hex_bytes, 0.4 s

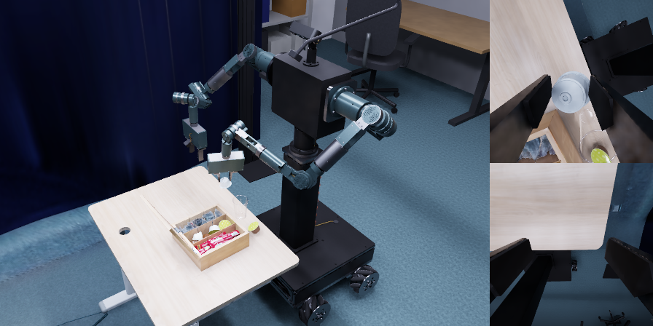R -229 1142 1747, 0 100 0, -55 0 83, 79. L -90 1163 1582, -8 95 30, 98 2 20, 41. Camera 1300, 0 56 83, 100 0 0

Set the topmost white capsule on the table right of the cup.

8008008008008008000007AF8018D78048087FE84C
